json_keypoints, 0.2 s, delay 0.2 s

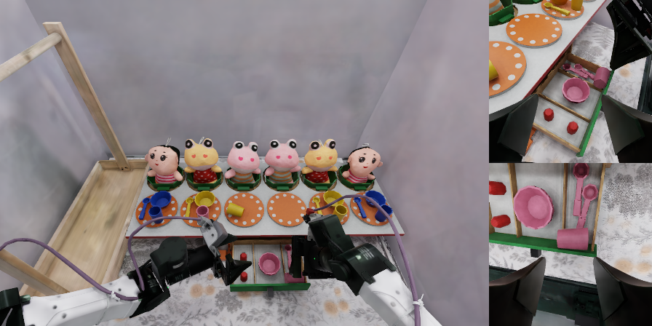R 194 -207 129, 45 20 -87, 6 -98 -19, 59. L 224 -31 179, 45 -89 -11, -88 -46 12, 82. Camera -68 -24 810, 70 -3 -71, -1 -100 3
{"right": {"points": [140.2, -230.8, 233.1, 191.6, -168.4, 136.1, 196.6, -245.4, 121.1]}, "left": {"points": [170.5, 75.1, 192.3, 179.8, -54.7, 185.0, 269.1, -7.8, 172.7]}}

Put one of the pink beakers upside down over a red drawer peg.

{"right": {"points": [135.2, -228.7, 228.4, 182.9, -166.7, 129.2, 187.4, -243.6, 114.4]}, "left": {"points": [181.7, 91.2, 210.3, 163.4, -36.5, 228.8, 261.8, -10.4, 226.8]}}
